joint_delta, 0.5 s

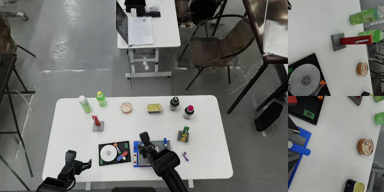R joints -17 -11 31 -98 -27 60 -15, 473 -28 122, 58 27 -77, 42 -91 -1, 34. L joints 24 33 10 -121 30 41 -4, 381 321 153, 72 -17 -67, -23 -97 0, 105. Camera 70 -49 1437, 49 2 -87, 3 -100 0

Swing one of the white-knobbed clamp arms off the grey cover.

R469468551573471426511485
